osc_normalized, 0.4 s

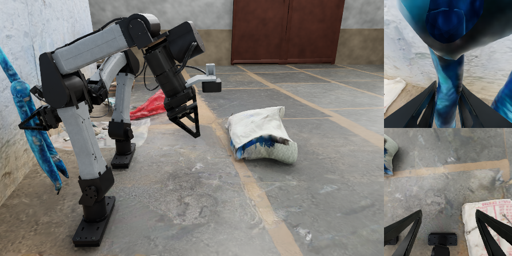R 279 -258 317, 45 0 -89, -1 -100 -1, 98. L -224 -68 256, -92 -33 -21, -32 95 -8, 37. Camera 256 -922 554, 2 94 -35, 100 -3 0

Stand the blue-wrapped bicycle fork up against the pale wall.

[0.000, 0.000, 0.000, 0.000, 0.000, 0.000, -1.00, 0.001, -0.001, -0.065, 0.006, 0.005, 0.002, 1.00]
